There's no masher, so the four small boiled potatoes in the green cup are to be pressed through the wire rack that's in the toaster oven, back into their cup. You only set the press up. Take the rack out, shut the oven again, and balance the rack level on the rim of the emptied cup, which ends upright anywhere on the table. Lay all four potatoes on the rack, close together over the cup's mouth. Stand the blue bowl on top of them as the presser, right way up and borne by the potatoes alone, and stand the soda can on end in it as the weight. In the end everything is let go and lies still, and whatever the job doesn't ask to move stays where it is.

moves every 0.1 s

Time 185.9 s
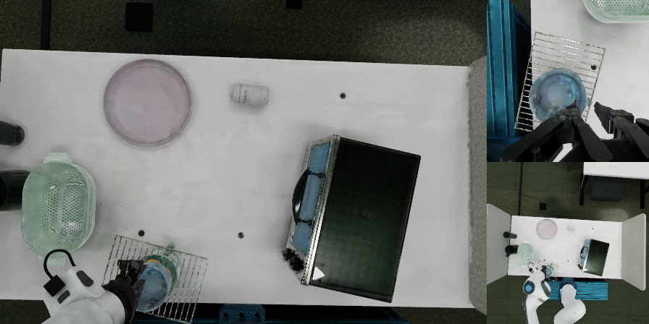C587 R447682192500600500503500600025e509540115

R494497516500511500500e491499512
R492496523500516500500e487498518
R491496530499520500500e483498524
R491498537499523499500e478498532
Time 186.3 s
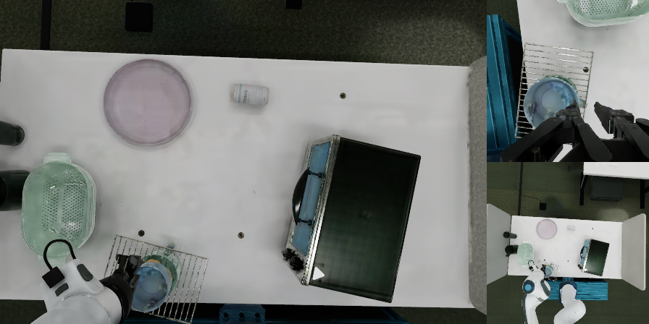C587 R445679197497600502516499599025e508540117

R492500543498527499500e474499539
R492502549497530498500e472500545
R493504554497533498500e471501549
R495505559496536498500e470503553
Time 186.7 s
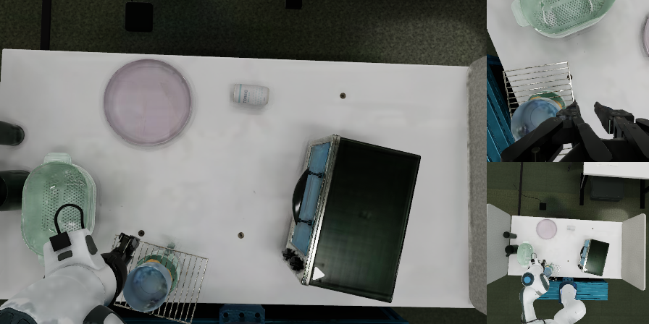C587 R442677209496600502544500590025e504539125

R498506564496538498500e471506555
R501508568496540498500e472509558
R504509571497542498500e474511560
R507512574497544497500e476515561
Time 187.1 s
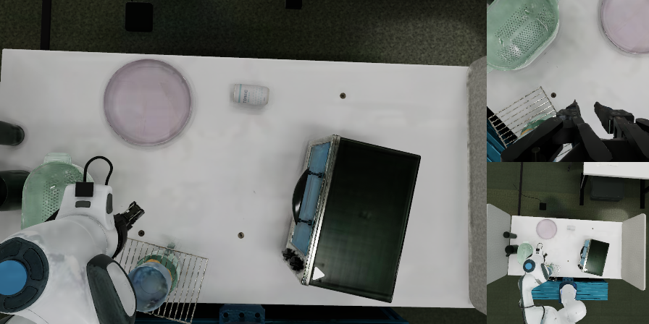C587 R442676227496600502576502565025e498541137

R511514576497545497500e478518563
R516517578496546497500e481521564
R522519580497547497500e484525565
R526522580497548497500e487528566
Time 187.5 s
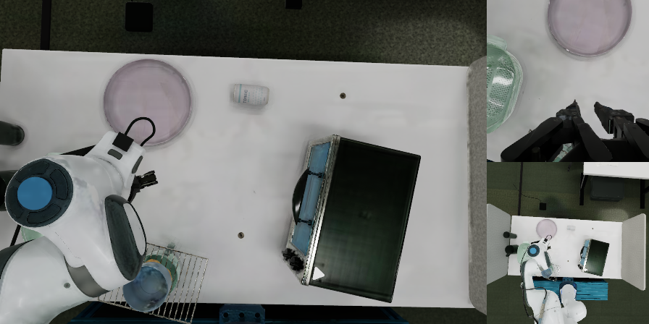C587 R447678248496600502597503523025e494545152

R530525580497548496500e490532565
R535527578497548496500e492535564
R540530577497548496500e495538563
R545532575497548495500e499541561
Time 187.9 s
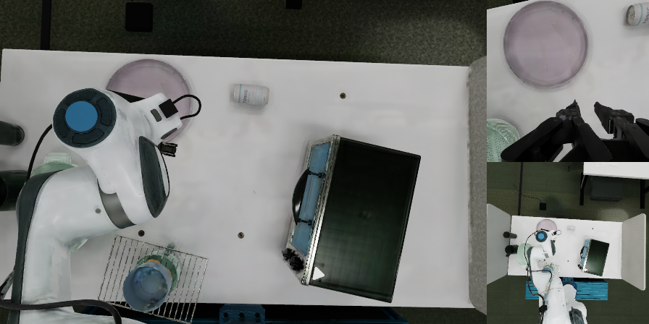C587 R456683269497600502596503473025e492552166

R548534571498547495500e502543559
R551535568498546495500e505545556
R553536564498545495500e507546552
R555536559498544495500e509547549
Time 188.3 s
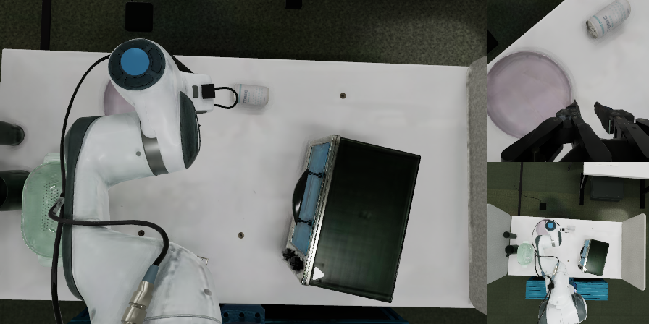C587 R470690287500600501573501432025e494562180

R556537555499542495500e511547545
R556537550499540495500e512547541
R555537544499538495500e513547538
R554535540499536495500e514546534
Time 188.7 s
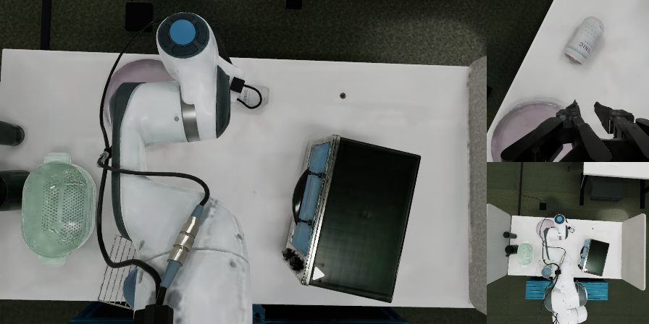C587 R485698300502600501541500409025e497572189

R551534535499534496500e514544531
R549532531500531496500e514542527
R546531527500528496500e514540524
R541529522499525496500e513537521
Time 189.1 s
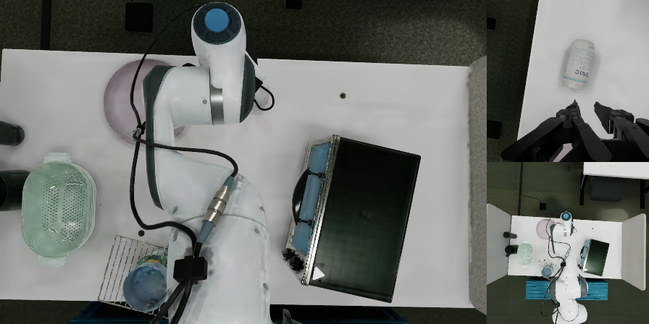C587 R497705308503600501511500401025e500581195

R537526518499522496500e512535518
R533524515499519496500e510531516
R528521512499515496500e509527513
R522517509499511496500e507522510
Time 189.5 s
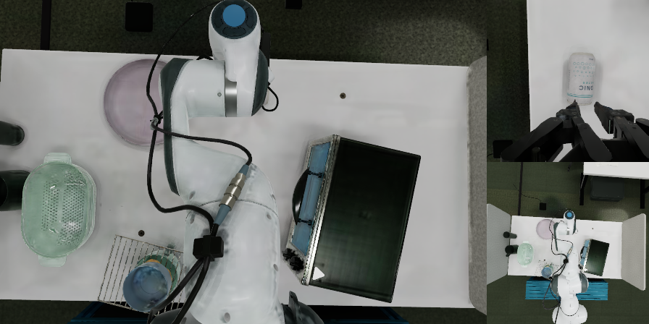C587 R504709311504600500495501400025e502586198

R517514506499507497500e506517508
R515512503499505497500
R514511502498503497500
R513511501498503497500
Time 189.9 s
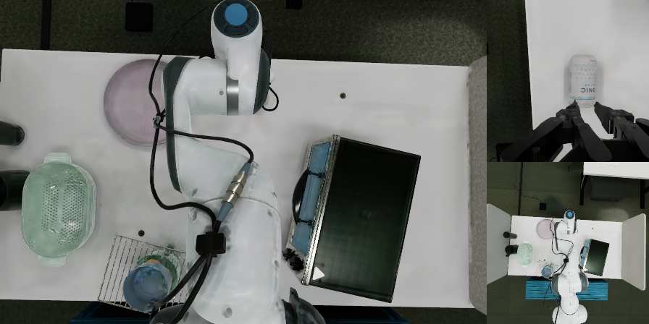C587 R505709312504600500492501400025e502588199

R513511501498503497500
R511511502499502497500
R507508502
R502505502
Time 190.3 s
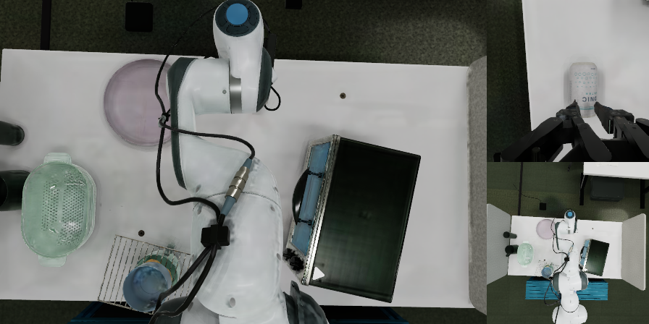C587 R508712313507600499490500400025e503590200

R498500501
R497497500
R497497499
R499497498
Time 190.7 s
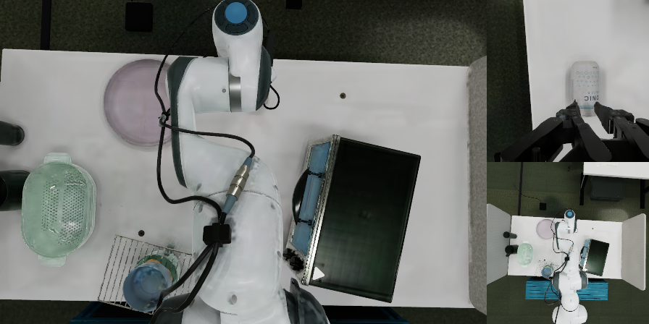C587 R508713313507600499490500400025e503591201

R500498497
R500499497
R500499497
R500499497
R500499497
R500499497
R500503497500500500540
R500507496500500500540
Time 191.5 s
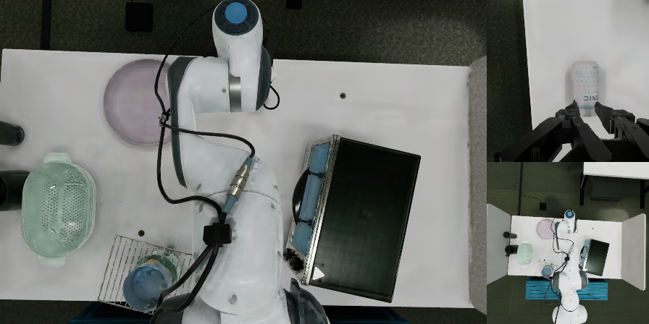C587 R508713313507600499490499400034e503591201

R500510496500500500540
R500513497500499500540
R500516500501499500530
R500519502502499500518
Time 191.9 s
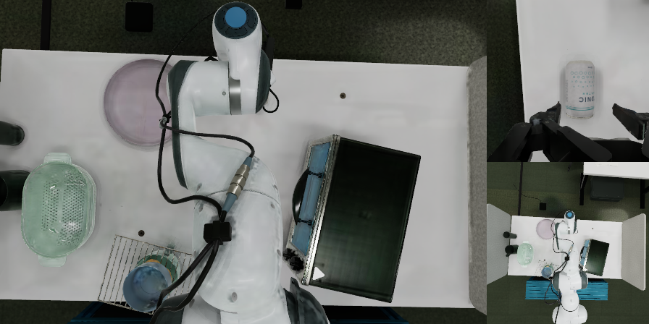C587 R508715310507600497490498401080e503592201

R501524504502499500505
R502527506
R502528507
R502526509503499501500
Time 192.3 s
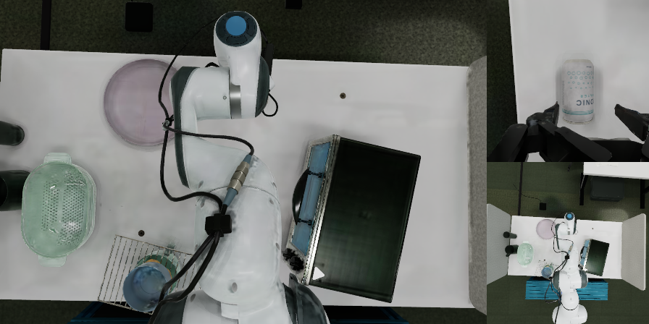C587 R508721309507600496490497401083e503593201

R501522510503499501500
R501518511503499500500
R501516511503499500500
R501515512503499500500
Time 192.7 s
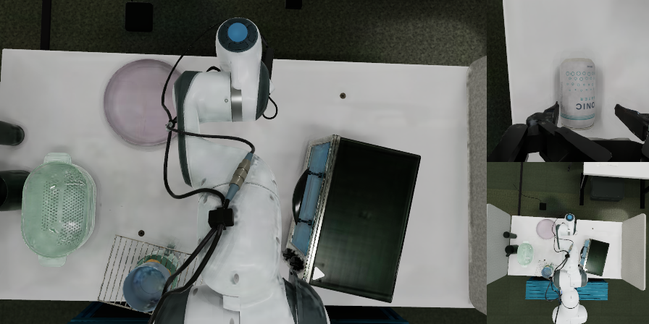C587 R508725308507600496490497401083e504595202

R501515512503499500500
R501515512503499500500
R501512513503499500500
R501510513503499500500
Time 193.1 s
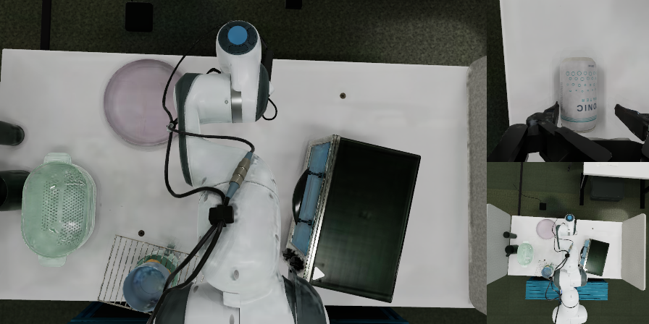C587 R508727308507600496490497401083e504596202

R501508513503499500500
R501507513503499500500
R501507513503499500500
R501507513503499500500
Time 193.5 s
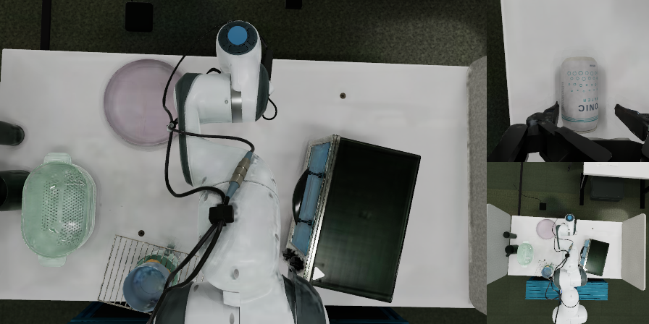C587 R508727309507600497490497401083e504597203

R501507511503499500500
R501506508
R501503504
hold
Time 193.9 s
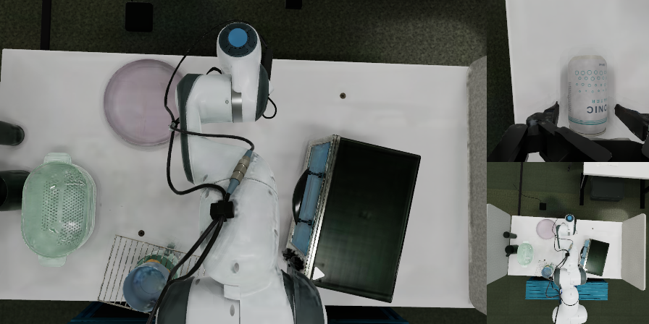C587 R508730311507600499490500400083e504599203

R500498500
R500497500
R500498499
R500499498
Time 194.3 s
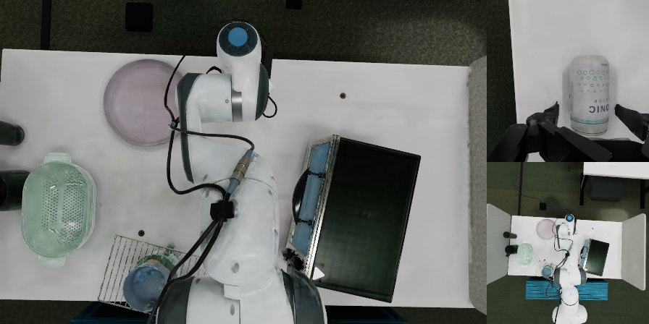C587 R508729312507600500491500400083e504600203

R500499497
R500499497
R500499497
R500499497
R500499497
R500499497499500500460
R500499497499500500460
R500499497499500500460
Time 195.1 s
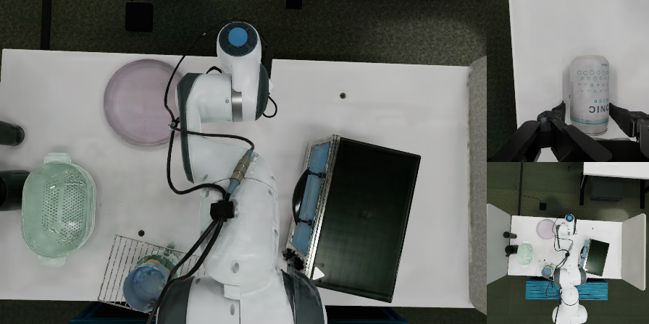C587 R508729312507600500491500400061e504600203

R500499497499500500460
R500499497499500500460
R500499497499500500460
R500499497499500500460
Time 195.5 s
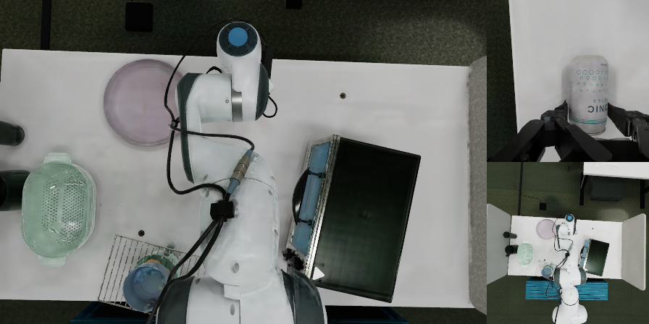C587 R508729312507600499491500400057e504600203

R500499497
R500499498
hold
hold
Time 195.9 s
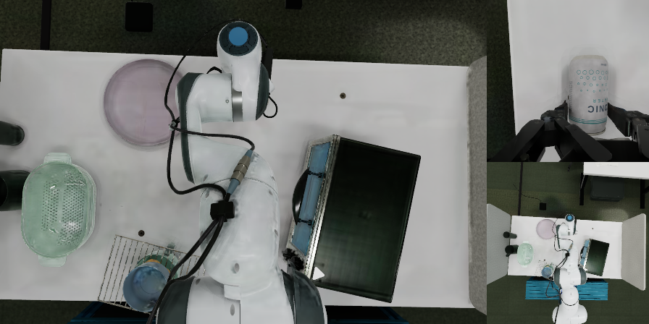C587 R509729311507600499491499400057e504599203

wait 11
R499493501
R499487501
R500475500
R500466500
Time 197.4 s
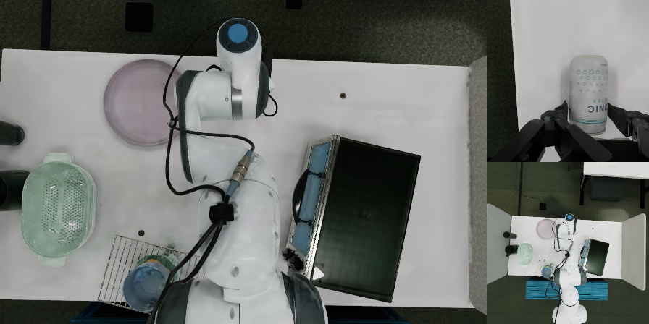C587 R508726312507600499491499400057e504598203

R500455499
R500448497
R501462496
R501478495
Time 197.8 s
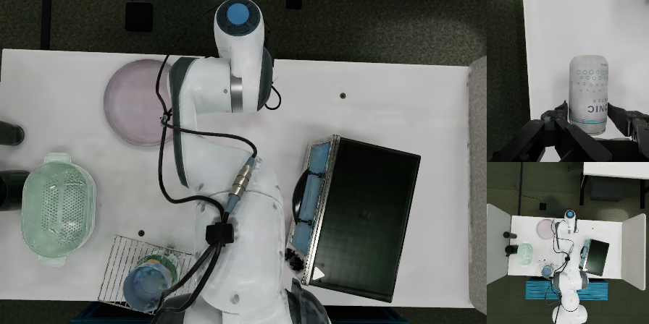C587 R508712313507600499491499400057e504591200

R501494494
R501503495
R501505497
R501502500
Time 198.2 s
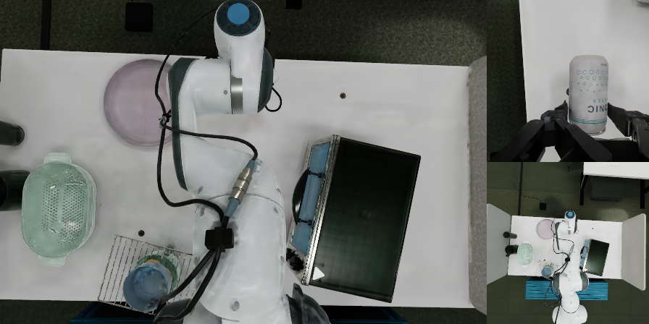C587 R508712311507600497491498400057e504589200

R501499504
R501498505
R500498504
R500499503
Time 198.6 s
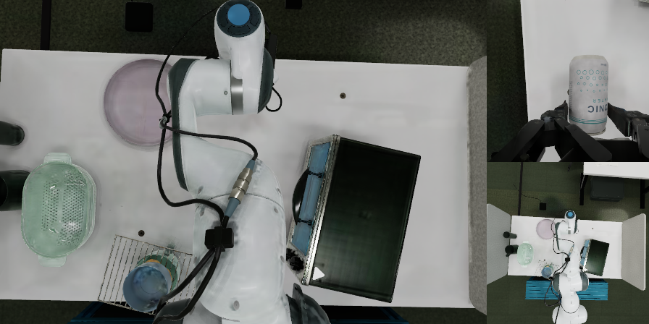C587 R508712311507600498491499400057e504589200

hold
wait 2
R498500497499499500490e500498499
R490502487496496501490e497497498
R479504472491491502490e494495497
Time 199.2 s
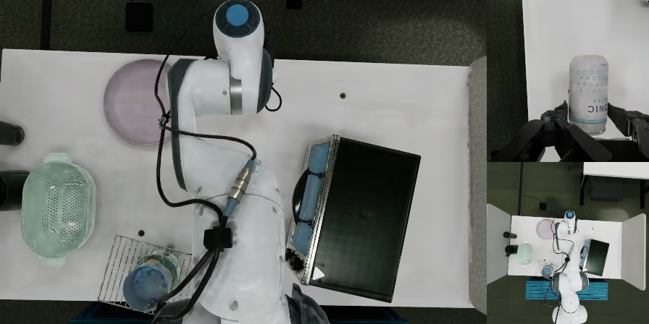C587 R507712311507600498494498400057e503589200

R464505452485486504490e490492496
R451503432479481506490e486489494
R440499415475476509490e483486492
R433493400471472511490e481484490
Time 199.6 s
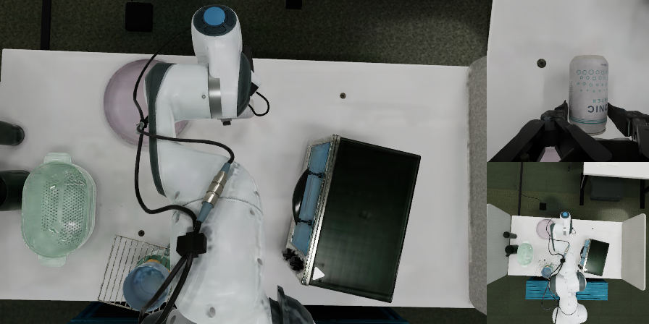C587 R493714292503598479515478404057e498587198

R430484387468468514490e480483489
R430474376465465517490e479482487
R452478410475475513490e486486490
R455470406474475515490e486486490
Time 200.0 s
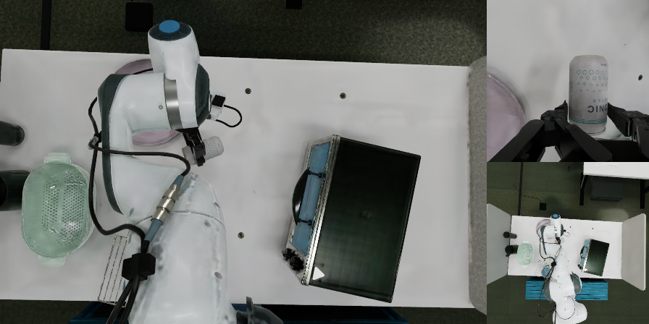C587 R473709260502587450549456425057e491583195

R455459395470472519490e486485488
R451444376463468524490e484484486
R465455409473477518490e488487489
R468447409473477519490e487486487
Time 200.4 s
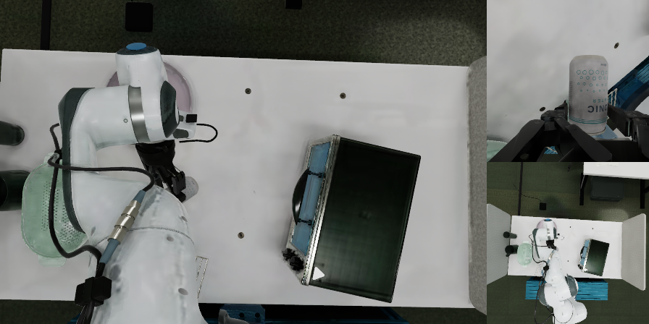C587 R459696229504568427576451459057e486579192

R472436405470476523490e487485486
R473420394464474527490e486484484
R477412397462475527490e485484483
R482411407464477526490e486485483
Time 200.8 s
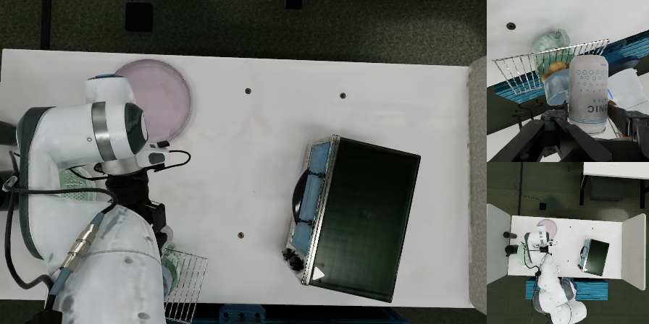C587 R450674200511540409594467497057e481575187

R489416421466481524490e488486484
R494423436470485521490e491488486
R499433450474488518490e494490488
R501445464479492514490e496492492
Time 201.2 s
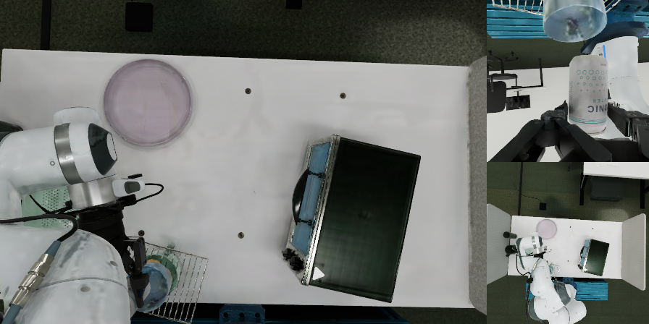C587 R447653180521516404598492520057e477572183

R502461476485495509490e499495495
R503475487490497504490e501497498
R503485494494499501490
R503489497496500500490
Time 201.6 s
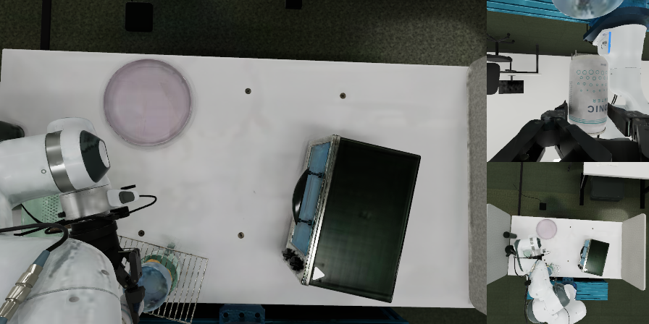C587 R447647176524509403597500524057e476571181

R502490498497500499490
R502490498497500499490
R502490498497500499490
R502491499
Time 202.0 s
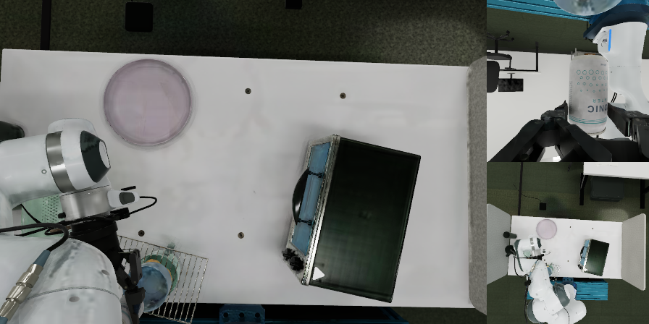C587 R447646176524508403597500524057e476571181

R501494500
R500496500
R500498500
hold
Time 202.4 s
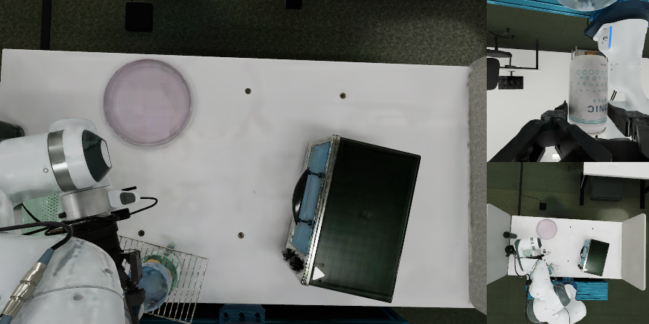C587 R447645176524507403597501524057e477571182

hold
hold
hold
hold
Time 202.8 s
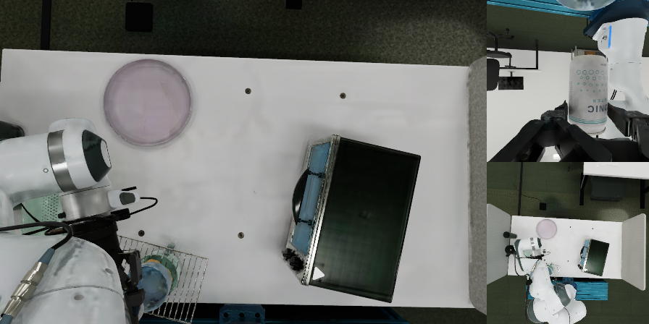C587 R447645176524507403597500524057e477571182

hold
R500515500
R500530500
R500545501
R500543502
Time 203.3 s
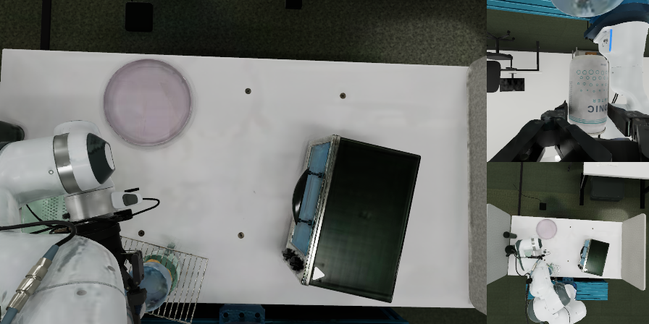C587 R447649175523507403597499523057e476572182

R501548503
R502553505
R502558506
R503548506500497502490
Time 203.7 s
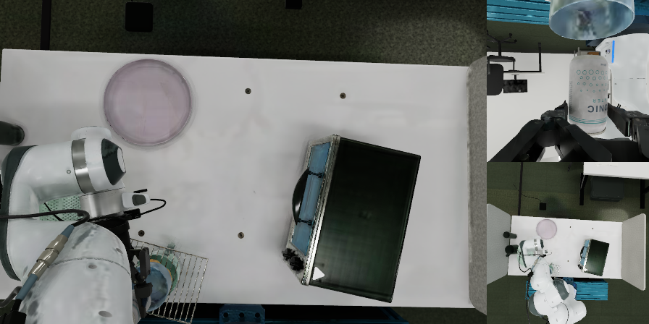C587 R446661174521506402598498521057e475577186

R504546508500496503490
R505544509500496503490
R505543510501496503490
R506541510501495503490
